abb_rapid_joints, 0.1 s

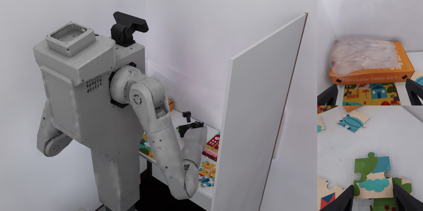R joints 4 -28 23 102 -2 -28 40, 476 -69 31, 37 70 -61, 86 -50 -6, 50. L joints -32 4 3 -127 3 26 0, 441 246 153, 93 0 -35, -1 -100 -2, 89. Camera -856 -979 1307, 64 52 -56, 64 -77 0
T_ROB_R: MoveAbsJ [4.3,-27.6,22.7,101.6,-2.2,-28.4,40.3], vmax, fine, tool0;
T_ROB_R: g_MoveTo 49.8;
T_ROB_L: MoveAbsJ [-32.0,4.1,2.9,-126.7,3.4,25.6,0.2], vmax, fine, tool0;
T_ROB_L: g_MoveTo 89.4;

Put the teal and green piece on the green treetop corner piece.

T_ROB_R: MoveAbsJ [6.0,-27.9,21.2,102.6,-2.9,-28.7,38.9], vmax, fine, tool0;
T_ROB_R: g_MoveTo 37.7;
T_ROB_L: MoveAbsJ [-32.1,4.1,2.8,-126.4,3.4,25.1,0.2], vmax, fine, tool0;
